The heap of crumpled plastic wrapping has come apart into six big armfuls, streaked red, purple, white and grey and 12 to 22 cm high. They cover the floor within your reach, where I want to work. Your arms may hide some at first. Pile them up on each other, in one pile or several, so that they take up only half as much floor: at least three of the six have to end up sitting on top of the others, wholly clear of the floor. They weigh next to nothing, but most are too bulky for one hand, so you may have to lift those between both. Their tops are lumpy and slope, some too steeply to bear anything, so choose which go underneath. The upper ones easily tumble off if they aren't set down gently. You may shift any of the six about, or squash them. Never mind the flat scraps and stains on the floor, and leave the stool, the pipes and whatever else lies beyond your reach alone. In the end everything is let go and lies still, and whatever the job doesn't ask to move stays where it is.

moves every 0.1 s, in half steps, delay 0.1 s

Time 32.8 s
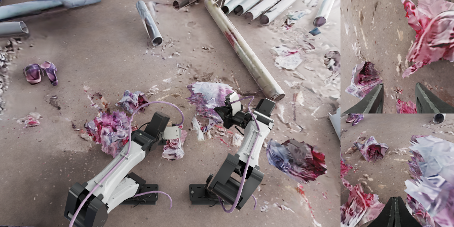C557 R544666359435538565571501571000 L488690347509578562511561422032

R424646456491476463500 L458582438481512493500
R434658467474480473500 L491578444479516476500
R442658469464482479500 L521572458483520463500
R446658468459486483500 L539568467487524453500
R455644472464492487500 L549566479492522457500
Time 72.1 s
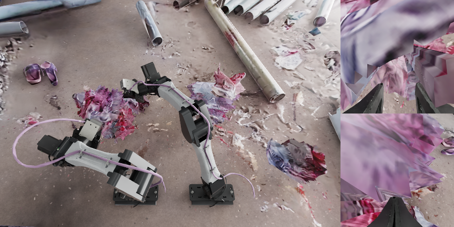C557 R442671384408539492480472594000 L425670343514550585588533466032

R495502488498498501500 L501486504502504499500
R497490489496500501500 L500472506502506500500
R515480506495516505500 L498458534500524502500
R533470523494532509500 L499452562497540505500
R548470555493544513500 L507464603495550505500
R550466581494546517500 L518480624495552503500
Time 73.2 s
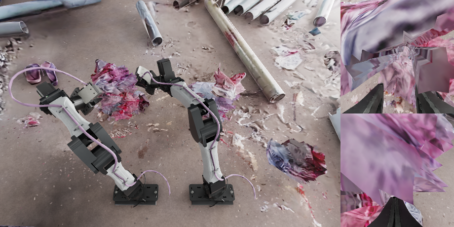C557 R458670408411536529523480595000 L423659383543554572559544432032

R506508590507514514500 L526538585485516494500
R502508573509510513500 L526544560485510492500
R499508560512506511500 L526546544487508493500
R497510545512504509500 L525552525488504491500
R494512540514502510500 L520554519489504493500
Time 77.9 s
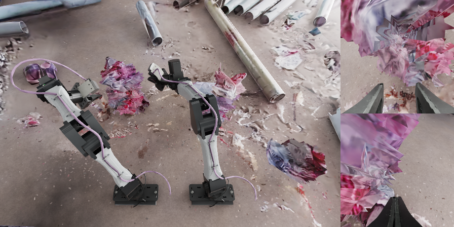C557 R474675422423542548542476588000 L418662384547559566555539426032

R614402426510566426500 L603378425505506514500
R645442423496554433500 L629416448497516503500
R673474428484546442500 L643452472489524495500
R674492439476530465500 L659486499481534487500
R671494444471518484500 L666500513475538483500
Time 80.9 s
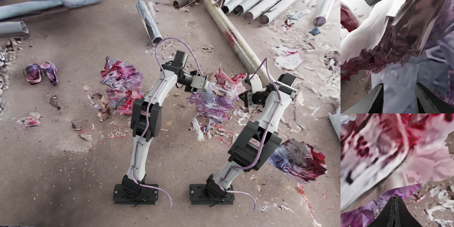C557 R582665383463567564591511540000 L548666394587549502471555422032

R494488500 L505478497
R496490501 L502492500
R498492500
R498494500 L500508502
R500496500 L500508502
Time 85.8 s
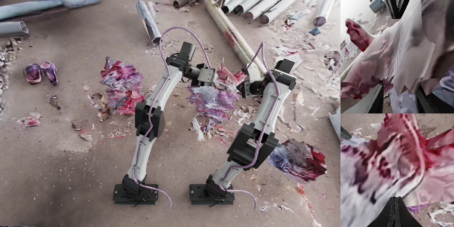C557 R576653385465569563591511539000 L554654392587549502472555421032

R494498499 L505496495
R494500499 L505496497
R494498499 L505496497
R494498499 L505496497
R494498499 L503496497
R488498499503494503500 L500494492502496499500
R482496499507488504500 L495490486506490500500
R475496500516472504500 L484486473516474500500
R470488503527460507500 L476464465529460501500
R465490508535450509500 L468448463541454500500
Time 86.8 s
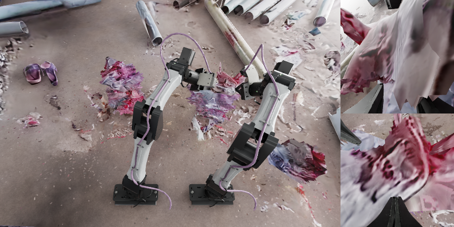C557 R573655384459568561587510548000 L551661389584553510477552418032

R465498510539448510500 L472440470549452496500
R469512509531458508500 L481462485541464494500
R468522502525470508500 L488484499533474492500
R473520499518482509500 L496496516525484492500
R477516500515488508500 L498508516518490492500
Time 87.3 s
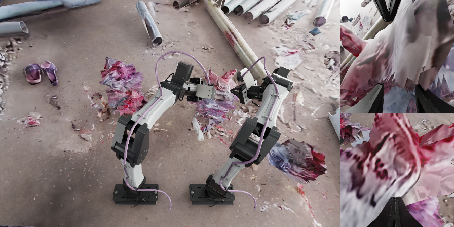C557 R570661385444559559575504566000 L547660383579550535491566425032

R482506499511492507500 L499510510514494495500
R481514493505494505500 L499514504511496497500
R482512489500496506500 L496506499509498498500
R484510488497496505500 L495500497507498498500
R491504487495498505500 L489494495505500497500
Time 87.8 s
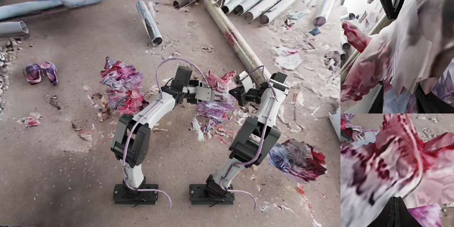C557 R570663387442554562573499569000 L547663385578548540494569428032

R497506487493498504500 L485494494505500497500
R505506487492498506500 L475492494
R514506487492498506500 L466492496
R526508488490500506500 L458490496
R538508489491502502500 L451490498
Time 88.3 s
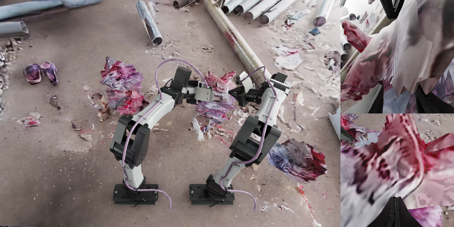C557 R569663386439552559570501571000 L546663384579547539494569428032

R539506491494506499500 L452490500
R537502493497508495500 L455494505504494501500
R538498495500508492500 L453498513503490503500
R538498497501508490500 L453502515503486505500
R537498499501510490500 L452502517503486505500
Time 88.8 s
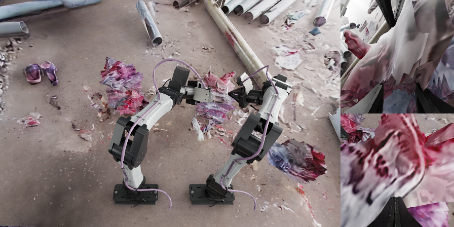C557 R569664385436551557569506573000 L546661382583545534492570429032

R539498500501510490500 L452502519503484505500
R535498501501508490500 L458500518503486505500
R531498502501508490500 L468502519503488505500
R520504503498506491500 L480504514501490504500
R512510503498502493500 L490510508499494504500
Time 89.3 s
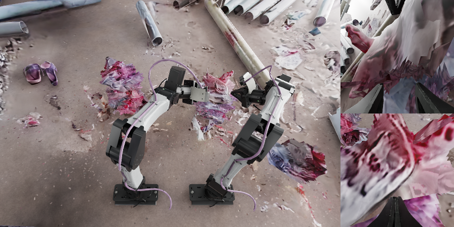C557 R572663385438552559571504571000 L542661383581545538494571430032

R508508502 L495508503
R506504501 L498504501
L498504501
hold
hold
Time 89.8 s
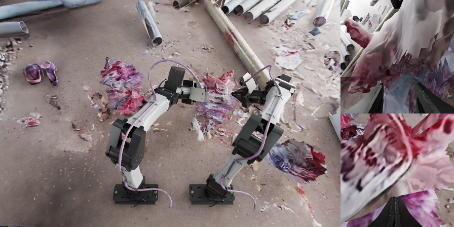C557 R573664385440554558571503570000 L541662384580546540494571430032

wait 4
R508492492 L489494495
R518486484 L476488490
R535472466500506502500 L454474468500496500500
R544464447499510504500 L443458448500494500500
R540458430499520506540 L443448424502488500540
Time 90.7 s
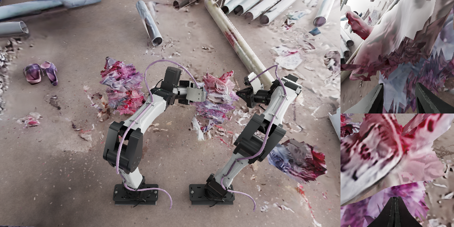C557 R581661382443555562574501567000 L534660381577547542496570429032

R532454421499526506540 L447446415502484500540
R517450426499526504540 L452462420498480500538
R507446432501526504540 L456474435494478500519
R501460449499520506540 L472490456492482500509
R496478460496516507523 L483500469491486502500
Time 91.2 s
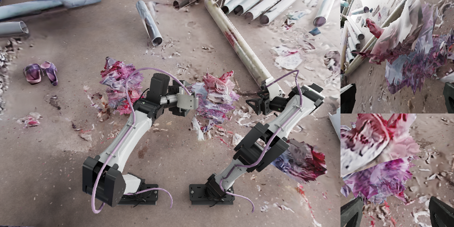C557 R590652370456554572585498553082 L524647365573543553505574432089

R490492475496510509507 L491510485491492502500
R486496482496506509500 L497512495491496502500
R483496487498502508500 L502510500494498500500
R482494489499502506500 L504508501
R482494489 L506506501
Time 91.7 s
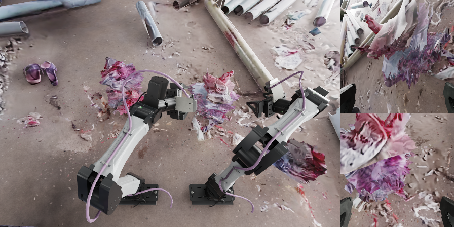C557 R591652368458554573587501550089 L522648363571545553506572431089

R482494489 L503506503
R485492492 L504504501
R491494496 L506504501
R494498499 L504504501
L504504501
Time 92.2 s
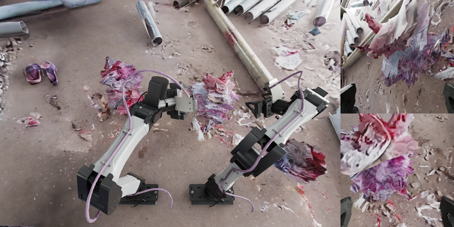C557 R589651367458554573587502549089 L522648363571546553507571430089

L501504502
hold
hold
hold
hold
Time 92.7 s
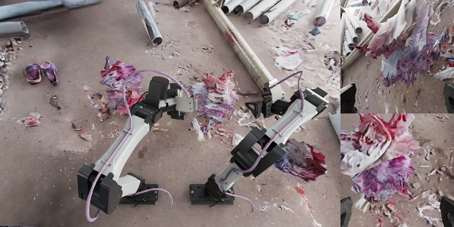C557 R589651367457554573587503549089 L523649363571546553507571430089

hold
hold
hold
hold
hold
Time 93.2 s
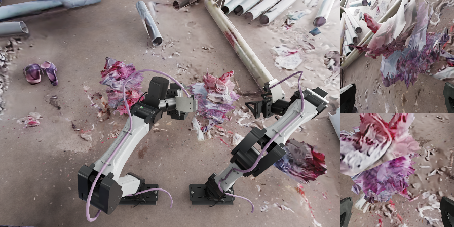C557 R589651367457554573587503549089 L523649363571546553507571430089

hold
hold
hold
hold
hold
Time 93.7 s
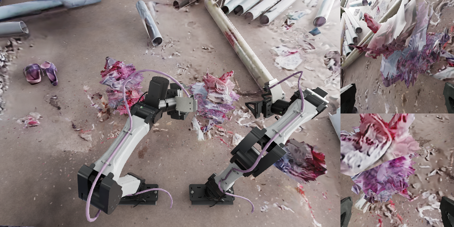C557 R589651367457554573587503549089 L523649364571546553507571430089

hold
hold
hold
hold
hold
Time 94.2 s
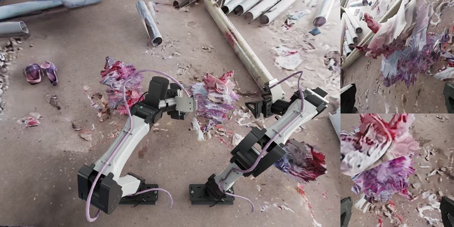C557 R589651367457554573587503549089 L523649364571546553507571430089

done
